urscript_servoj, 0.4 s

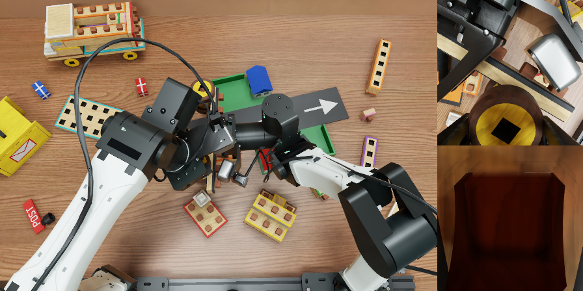R joints 29 105 48 43 -62 -102, 301 81 185, -1 99 -11, -1 11 99, 27. L joints -29 82 82 -74 12 32, 237 76 227, 14 -31 -94, -89 -46 2, 51. Camera 31 40 899, 34 -1 -94, -2 -100 0
servoj([0.5016, 1.8395, 0.8455, 0.7521, -1.0803, -1.7731]) # right
rq_move(180) # right
servoj([-0.5042, 1.4376, 1.4284, -1.2955, 0.2050, 0.5547]) # left
rq_move(117) # left

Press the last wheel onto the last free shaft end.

servoj([0.5006, 1.8251, 0.8626, 0.7459, -1.0889, -1.7607]) # right
rq_move(255) # right
servoj([-0.5036, 1.4437, 1.3955, -1.2848, 0.2029, 0.5556]) # left
rq_move(227) # left
